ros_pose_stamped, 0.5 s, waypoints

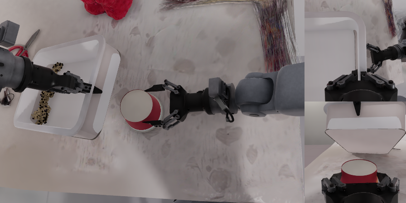R 353 223 70, -2 97 -23, 100 2 -1, 87. L 352 299 214, 6 -52 -85, -14 -85 51, 6. Camera 150 0 859, 26 24 -94, 6 -97 -23
right_pose: {position: {x: 0.3527, y: 0.2229, z: 0.0701}, orientation: {x: -0.550, y: -0.558, z: -0.433, w: 0.446}}
right_gripper: {position: 0.0865}
left_pose: {position: {x: 0.3519, y: 0.2989, z: 0.2136}, orientation: {x: 0.961, y: -0.059, z: 0.049, w: 0.267}}
left_gripper: {position: 0.0062}

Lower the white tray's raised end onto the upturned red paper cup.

right_pose: {position: {x: 0.3536, y: 0.2088, z: 0.0708}, orientation: {x: -0.550, y: -0.562, z: -0.433, w: 0.442}}
right_gripper: {position: 0.0898}
left_pose: {position: {x: 0.3520, y: 0.2988, z: 0.2136}, orientation: {x: 0.961, y: -0.058, z: 0.047, w: 0.266}}
left_gripper: {position: 0.0000}
